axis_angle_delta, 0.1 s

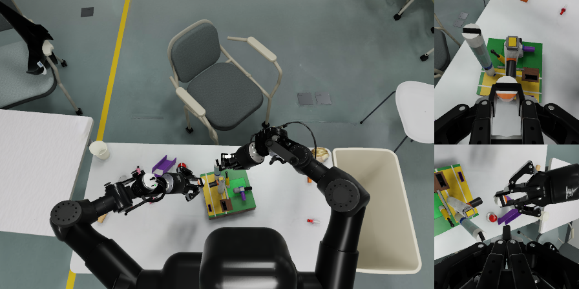R 386 34 370, -5 62 -78, -2 78 62, 0. L 362 119 245, 27 -60 -75, -92 -40 -1, 28. Camera 28 29 1372, 41 3 -91, 6 -100 0

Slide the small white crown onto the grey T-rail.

right position: 0.0 0.0 0.0; rotation: -0.08 -0.47 0.88 0.1
left position: 0.7 -2.3 0.2; rotation: -0.25 -0.16 -0.96 4.1; gripper: 0.0
